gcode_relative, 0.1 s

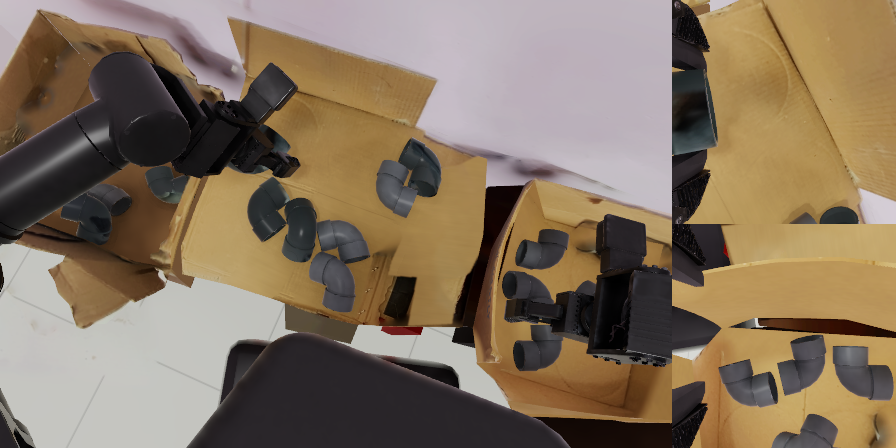R 215 -292 138, -1 3 -100, -16 -99 -2, 81. L 485 175 119, 42 -19 -89, -63 -77 -13, 67. Camera 161 28 864, 24 3 -97, 11 -99 0

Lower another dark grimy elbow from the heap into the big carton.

T1 G91 G1 X0.9 Y12.0 Z4.4 A0.0 B0.0 C0.0 S81.0
T2 G91 G1 X3.4 Y13.4 Z-0.4 A-0.4 B-0.5 C1.9 S25.7
